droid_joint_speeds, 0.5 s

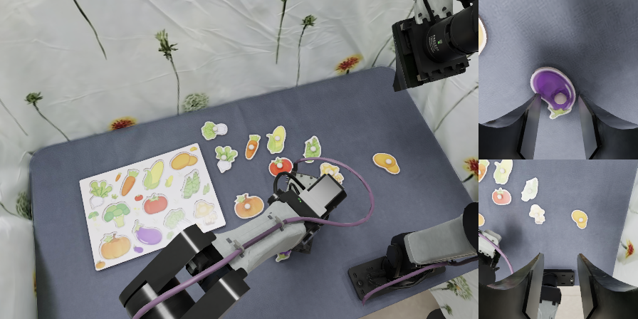R joints -11 85 111 -88 -5 -10, 271 -292 317, 47 0 -89, 0 -100 0, 39. L joints -67 103 61 -36 -8 -35, 132 -48 18, 22 -14 -97, -52 -85 0, 43. Camera -13 106 822, 41 -13 -90, -31 -95 0

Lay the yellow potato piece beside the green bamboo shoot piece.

[0.00, 0.00, 0.00, 0.00, 0.00, 0.00, 0.55, -0.01, 0.01, 0.00, -0.01, -0.01, -0.01, 0.50]
